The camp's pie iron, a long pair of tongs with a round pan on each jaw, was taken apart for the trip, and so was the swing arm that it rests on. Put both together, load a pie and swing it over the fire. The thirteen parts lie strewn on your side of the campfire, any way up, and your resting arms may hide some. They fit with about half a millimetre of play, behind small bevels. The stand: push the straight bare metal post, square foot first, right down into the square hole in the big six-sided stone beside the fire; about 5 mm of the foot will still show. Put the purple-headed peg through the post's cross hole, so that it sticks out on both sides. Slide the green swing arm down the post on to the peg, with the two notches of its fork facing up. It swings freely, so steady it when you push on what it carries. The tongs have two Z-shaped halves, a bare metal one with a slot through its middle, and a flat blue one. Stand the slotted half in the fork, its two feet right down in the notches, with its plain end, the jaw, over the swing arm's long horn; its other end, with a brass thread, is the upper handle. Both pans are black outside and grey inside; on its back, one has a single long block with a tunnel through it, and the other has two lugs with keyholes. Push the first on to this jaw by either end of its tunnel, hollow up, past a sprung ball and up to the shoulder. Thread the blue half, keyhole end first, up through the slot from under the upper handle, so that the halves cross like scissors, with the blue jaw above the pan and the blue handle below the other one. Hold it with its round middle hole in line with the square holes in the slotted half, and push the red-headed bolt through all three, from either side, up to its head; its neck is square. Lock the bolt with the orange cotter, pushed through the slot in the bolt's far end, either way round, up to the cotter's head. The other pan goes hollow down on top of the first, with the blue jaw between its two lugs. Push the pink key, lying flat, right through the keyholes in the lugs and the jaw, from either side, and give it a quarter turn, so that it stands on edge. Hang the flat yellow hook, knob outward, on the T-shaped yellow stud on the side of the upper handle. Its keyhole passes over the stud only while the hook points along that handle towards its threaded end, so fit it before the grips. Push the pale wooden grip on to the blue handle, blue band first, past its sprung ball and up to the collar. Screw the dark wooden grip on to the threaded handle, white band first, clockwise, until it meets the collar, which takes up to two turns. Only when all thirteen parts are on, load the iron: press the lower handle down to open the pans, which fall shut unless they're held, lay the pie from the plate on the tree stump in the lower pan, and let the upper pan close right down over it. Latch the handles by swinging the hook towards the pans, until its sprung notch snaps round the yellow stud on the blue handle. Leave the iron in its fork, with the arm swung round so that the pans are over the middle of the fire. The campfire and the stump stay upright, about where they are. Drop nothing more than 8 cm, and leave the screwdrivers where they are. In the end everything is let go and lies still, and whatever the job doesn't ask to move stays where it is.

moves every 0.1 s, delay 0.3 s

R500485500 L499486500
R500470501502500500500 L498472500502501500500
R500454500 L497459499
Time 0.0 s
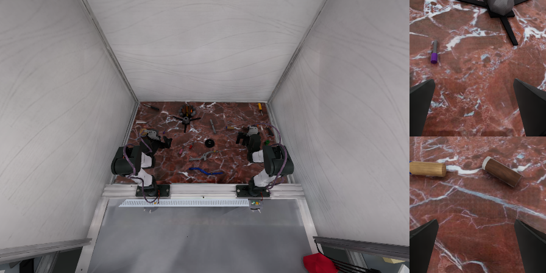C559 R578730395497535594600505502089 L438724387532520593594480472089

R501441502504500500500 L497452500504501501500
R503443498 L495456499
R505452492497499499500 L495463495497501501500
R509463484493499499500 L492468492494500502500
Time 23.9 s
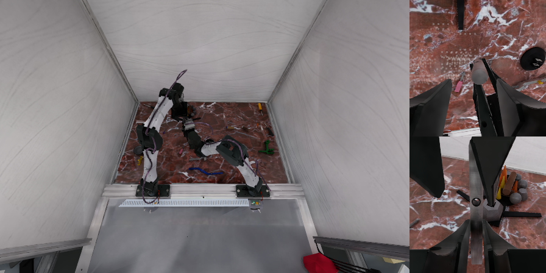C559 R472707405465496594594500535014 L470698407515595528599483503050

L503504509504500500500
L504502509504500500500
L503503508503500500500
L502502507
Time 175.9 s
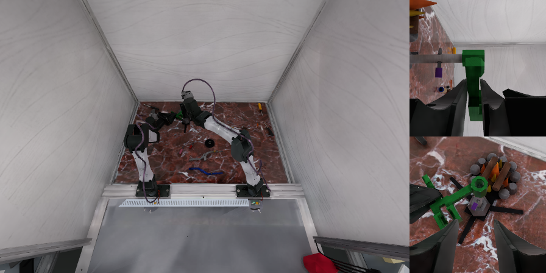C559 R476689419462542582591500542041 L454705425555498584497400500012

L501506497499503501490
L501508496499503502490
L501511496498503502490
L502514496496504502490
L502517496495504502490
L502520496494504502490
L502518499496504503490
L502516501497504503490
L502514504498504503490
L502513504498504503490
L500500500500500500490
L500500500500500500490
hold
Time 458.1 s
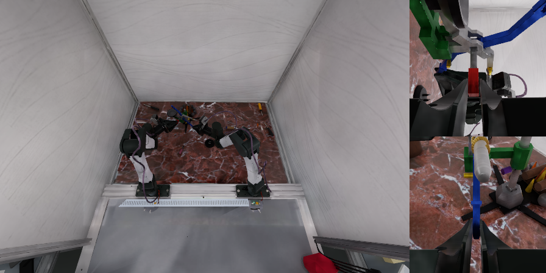C559 R485717406414504551551495586008 L459702406570496572495400500011

R498511499 L498504501
R499511500 L498504501
R499511500 L499504501
R500511500 L499504501
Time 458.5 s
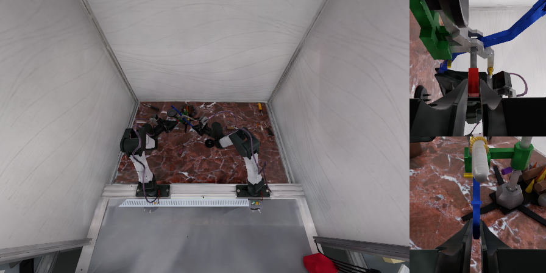C559 R485717406414504552551495586008 L458703406570495571495400498011

R501512499497500498493 L499503501
R502516498496500498493
R503517497496500497493
R503514497496500498493
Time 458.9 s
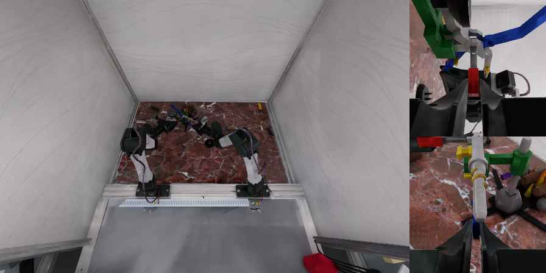C559 R484715406414502552552494586008 L458704405571495571495400499011

R503510498497500498493
R503507498
R503507498
R502507498
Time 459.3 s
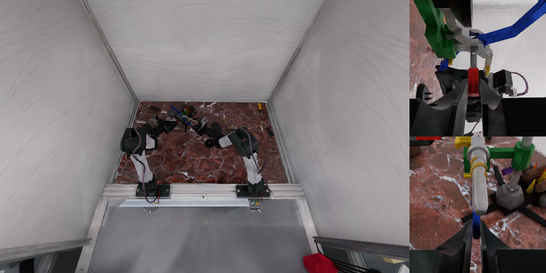C559 R484718406414504552552495586008 L458704405571495571495400499011

R502507498
R502506498
R502504499
hold
hold
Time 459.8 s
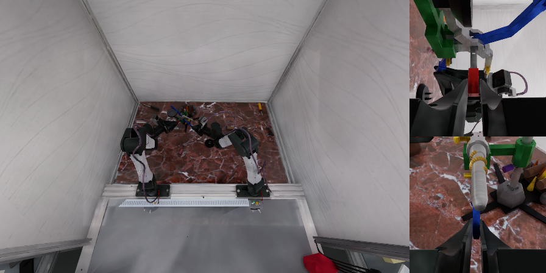C559 R484719406415505552552496586008 L458704405571496571495400499011

hold
hold
hold
L500502501498499500490
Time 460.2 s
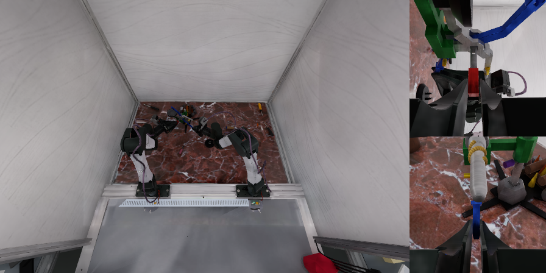C559 R484720406415506552552497585008 L458704405571496571495400499011

L500505502496499500490
L500507502496499499490
L500507503496499499490
L499507505496499499490
R499498500 L499506506495499499490
R499498499 L499506507495499499490
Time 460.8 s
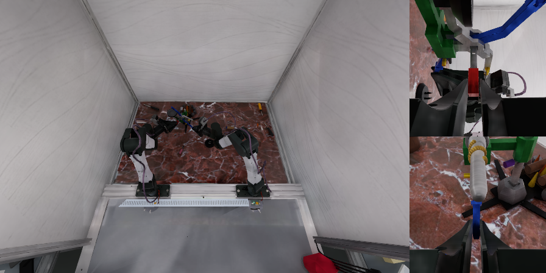C559 R484720406415506552552497585008 L458704405571496571494400500011

L499507507495499499490
R500498500 L499507507495499499490
R500498500 L499507507495499499490
L499507506495498499490
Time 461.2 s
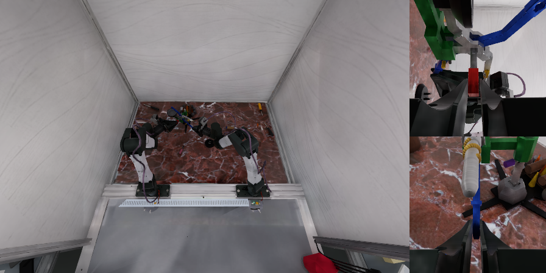C559 R484720405415506552551497586008 L458704406571497571494400501011

L498505505497498500490
L498502505499497500490
L498502505
L498503505
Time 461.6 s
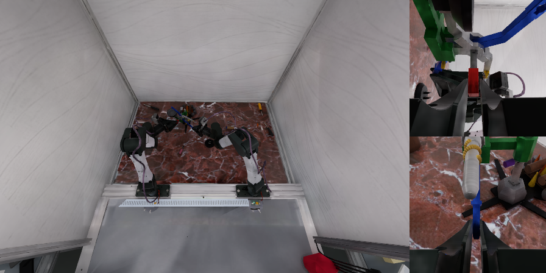C559 R484720406415507552552497586008 L458704407572498570494400502011

L498503505
L498503505
L498503505
L498502505
L498503504
L498502504
L501501504500499500490
L504499504501500500490
L506498504502501500490
L508497503503501500490
L509495501504503500490
L508495499505503500490
L507495501505503500490
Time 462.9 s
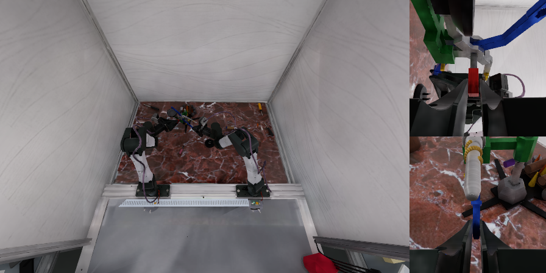C559 R484720405415507552552497586008 L459704408572498570494400503011

L507495503506502500490
L507495505506502500490
L506495505506501499490
L506495505507502499490
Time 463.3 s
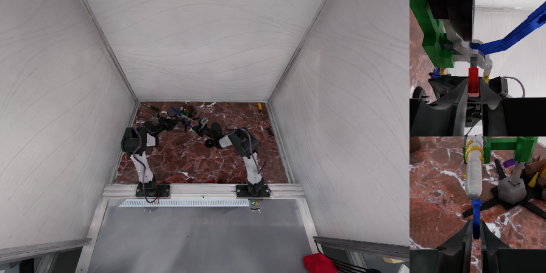C559 R484720405415506552551497586008 L460704409571498571494400504011

L507495505507502499490
L506495504507502499490
L506497503504502499490
L505499503502502499490
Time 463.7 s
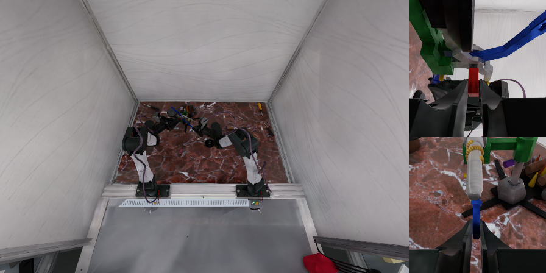C559 R484720406415506552552497586008 L461704411571498571494400503011

L505500503
L506500504
L507500505
L504499502503502499490
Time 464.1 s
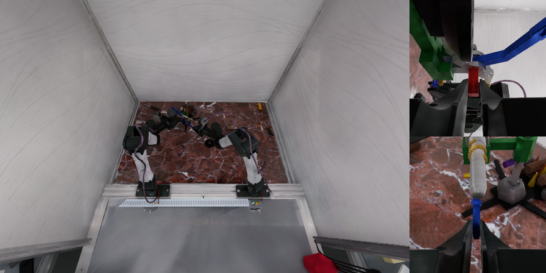C559 R485720406415506552552497585008 L462704412571497571494400502011

L500500500500500500490
hold
L500500499
L500500498
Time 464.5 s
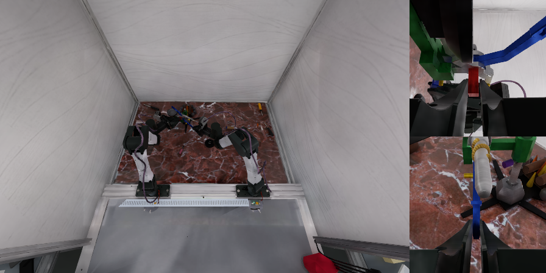C559 R485720406415506553553497585008 L462703413571497570494400502011

L500499497
L499499496
L499499496
L499499495
L499499494
L498498493
L498498492
L498498492
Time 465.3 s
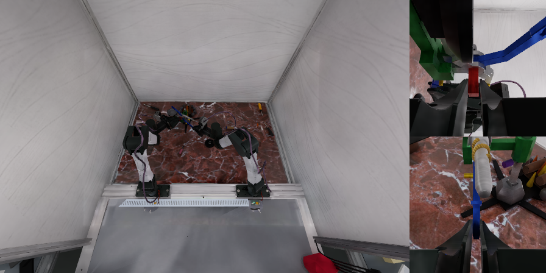C559 R485720406415506553553497585008 L462703413571497570494400502011

L499498493
L499498493
L499498493
L499498494
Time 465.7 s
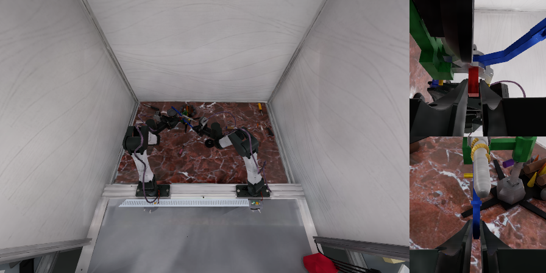C559 R485720406415506552552497585008 L462703413571498570494400503011

L500497495
L500497495
L500497496
L500497496
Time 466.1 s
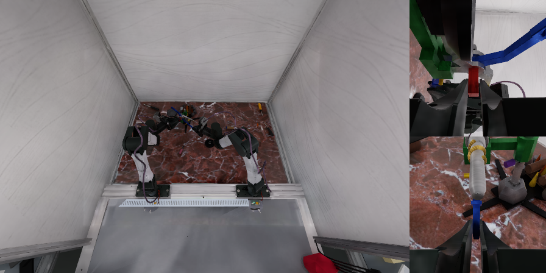C559 R484720405414506551551497586008 L462704412570498571494400504011

L500497496
L501497496
R501497502500501500516 L501497496
R502495502499502499516 L501497496
R502495502499502499515 L501497496
R504499505498504499500 L501497496502503500490
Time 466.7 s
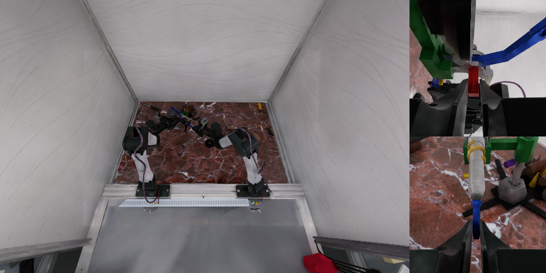C559 R484720405414506551551497586008 L461704412570498572494400503011

R504507506498505499500 L502497496502503500490
R504514507498505499500 L502498496502503500490
R505515507498505499500 L502498497501503500490
R505515507498505499500 L501498497
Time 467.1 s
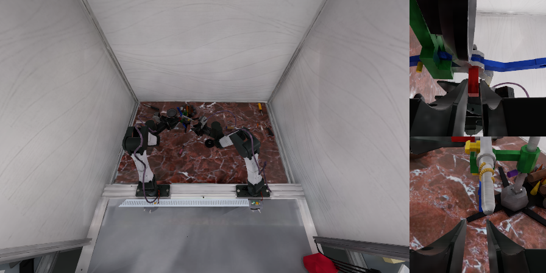C559 R483716404413505549549496587023 L461704412569498572494400503011

R505515507498505499500 L502498497
R505515507498505499500 L502498497
R505515508498505499500 L502498497
R505515507498505499500 L502497497
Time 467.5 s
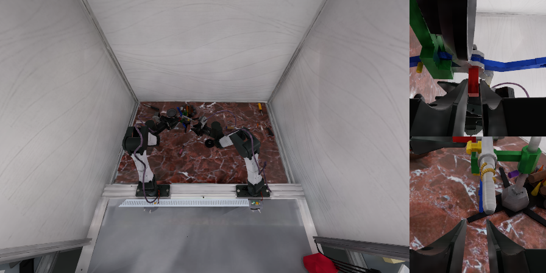C559 R483716404413505548548496588023 L461704412569498572494400503011

R505515506497505499500 L502498497
R504512505497504499500 L502498497
R503506504498503499500 L502498497
R502501503 L502498497
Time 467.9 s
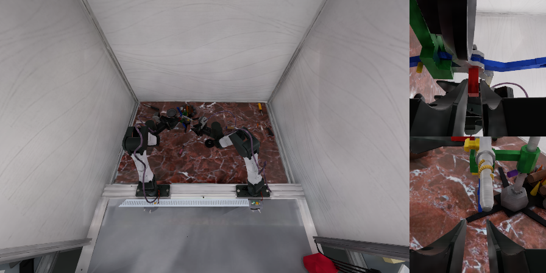C559 R484717404413505549549496587023 L461704412569498572494400503011

L502498497
L502498497
L502498497
L502498497
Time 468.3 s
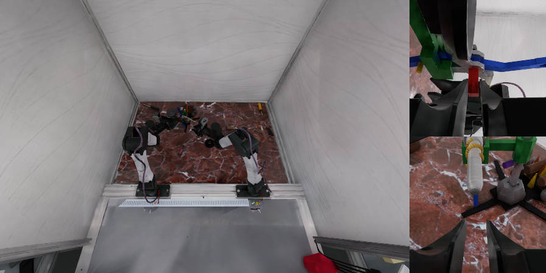C559 R484720405415506552552496585023 L461704412569498572494400503011

R513500492 L502498497
R526501485498499500500 L503498497
R527500484 L503498497
R532487489498501501513 L503498497
R534473496499504503513 L503498497
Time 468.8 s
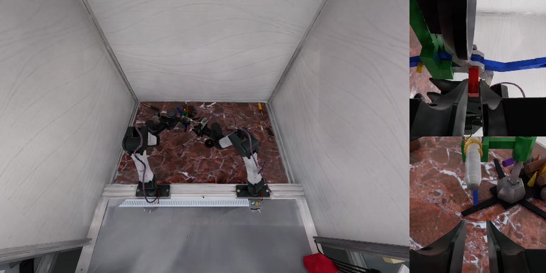C559 R486722404415508552552497585023 L461704412569498572494400503011

R537472494497505503509 L502498497
R538478498495507502500 L503498497
R535486501494508500500 L503498497
R534493503492509499500 L503498498
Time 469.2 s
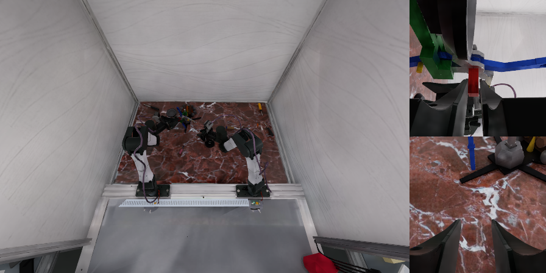C559 R497726400418515554555502583036 L461704412569498572494400503011

R535495504492510498500 L503498498
R541494506490512497500 L503498498
R546494508489514496500 L503498498
R542494507490513497500 L503498498
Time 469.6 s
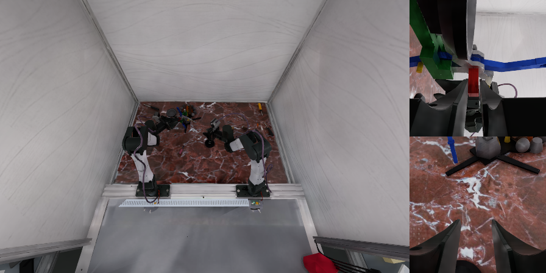C559 R508724401423519561563507577036 L461704412569498572494400503011

R541491509491513497500 L503498498
R540489511491513497500 L503498498
R538487513491513498500 L503498498
R542484514491514498500 L503498498
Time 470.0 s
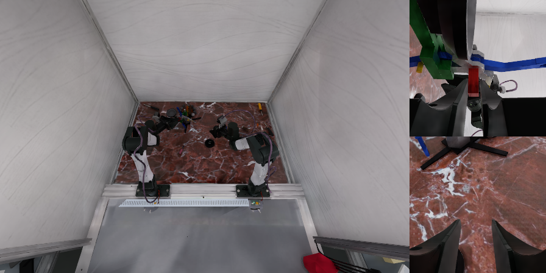C559 R520722404432526568572510568036 L461704412569498572494400503011

R543483515491514498500 L503498498
R540486511491513497500 L503498498
R542488510490513497500 L503498498
R543490508489513497500 L503498498
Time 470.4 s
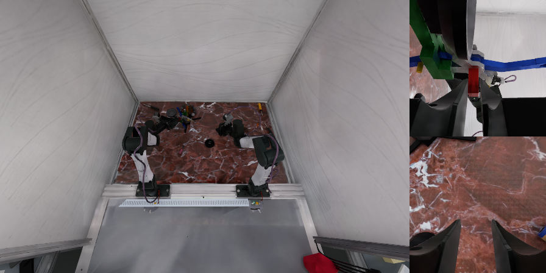C559 R532722407442536574581514557036 L461704412569498572494400503011

R540489508490512497500 L503498498
R542491508489513497500 L503498498
R542494507488513496500 L503498498
R540496506489512497500 L503498498
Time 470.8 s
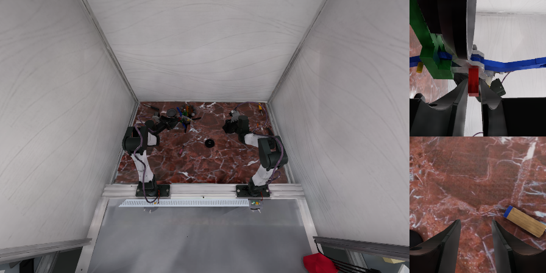C559 R545721411454546576589517543036 L461704412569498572494400503011

R543496506488513496500 L503498498
R545497505487514496500 L503498498
R540497505488513497500 L503498498
R543500505487513497500 L503498498
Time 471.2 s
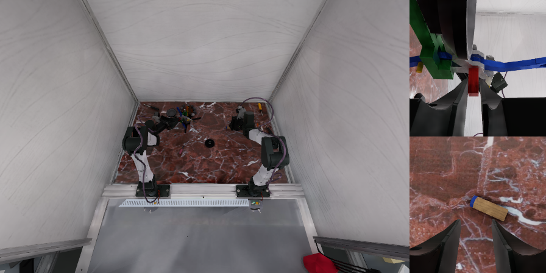C559 R557721414466555576594517529036 L461704412569498572494400503011

R544504503485514497500 L503498498
R540505502486513497500 L503498498
R543503502486513496500 L503498498
R544502502486514496500 L503498498
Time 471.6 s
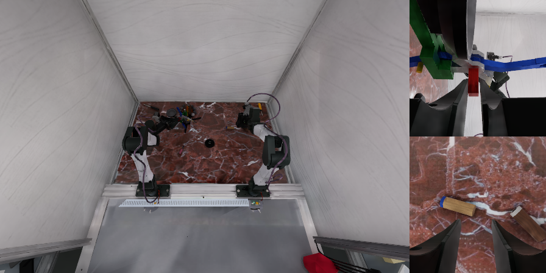C559 R570719417479563574598516515036 L461704412569498572494400503011

R541501502486513497500 L503498498
R543501502486514497500 L503498498
R544502500485514497500 L503498498
R540502499486513497500 L503498498
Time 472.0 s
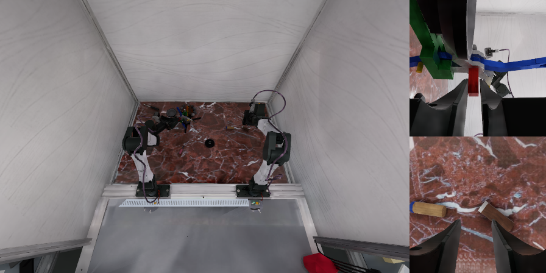C559 R583720420491572569599513500036 L461704412569498572494400503011

R542504499486513497500 L503498498
R540505497486512497500 L503498498
R538505498486511497500 L503498498
R528504496489509497500 L503498498
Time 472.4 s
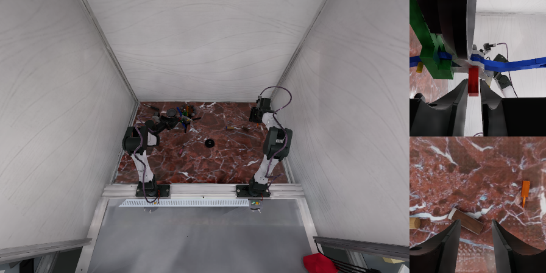C559 R596719423502579561599509485036 L461704412569498572494400503011

R521506494490507498500 L503498498
R516508494491505498500 L503498498
R516507499492505498500 L503498498
R516507499494504499500 L503498498
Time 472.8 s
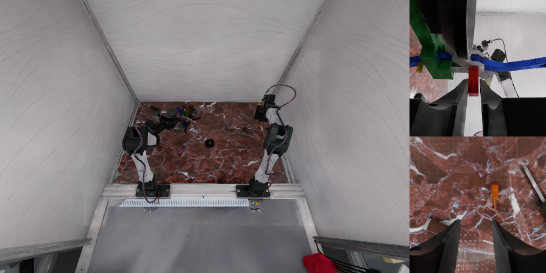C559 R607721424511585552597503474036 L461704412569498572494400503011

R512506499496503499500 L503498498
R509505499497502499500 L503498498
R506504502499502499500 L503498498
R505504505 L503498498
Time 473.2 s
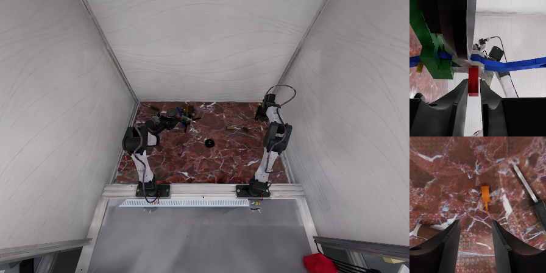C559 R609724425514587548596501472036 L461704412569498572494400503011

R505504506501501499500 L503498498
R505502506 L503498498
R505499506 L503498498
R504498505 L503498498
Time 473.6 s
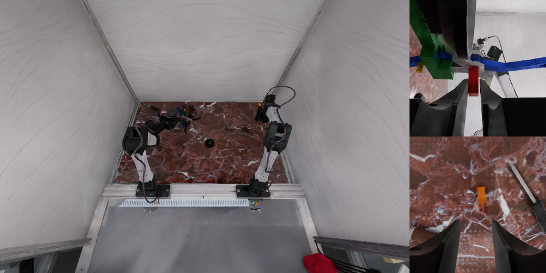C559 R610726425514588546596500471036 L461704412569498572494400503011

R504498504 L503498498
R504499503 L503498498
R504499503 L503498498
R503499503 L503498498
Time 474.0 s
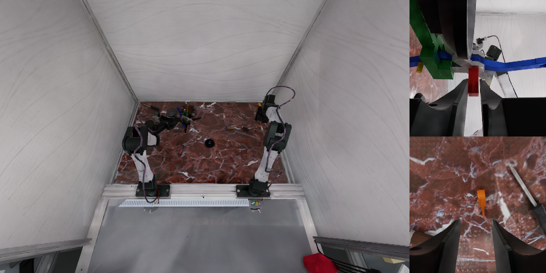C559 R611727426515587547596500471036 L461704412569498572494400503011

R503498502 L503498498
R503497502 L503498498
R503496502 L503498498
R502497501 L503498498
L503498498
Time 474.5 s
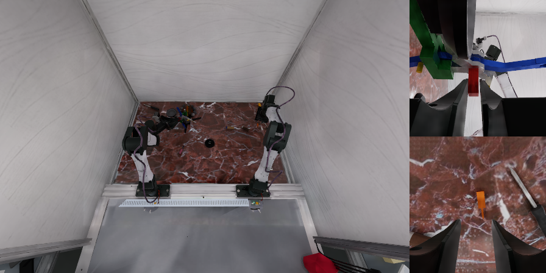C559 R611727426515587546595499470036 L461704412569498572494400503011

L503498498
L503498498
L503498498
L503498498
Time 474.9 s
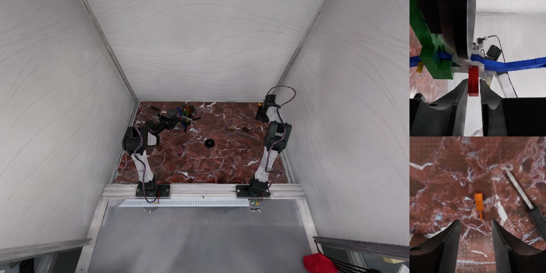C559 R612726427516587547595499470036 L461704412569498572494400503011

R498510498499495502500 L503498498
R496520498499490503500 L503498498
R496520498499490503500 L503498498
R498526497498490502500 L503498498
R501526498499492501500 L503498498
R500521499499493501500 L503498498
R500519500500495501500 L503498498
R498517502500496501500 L503498498
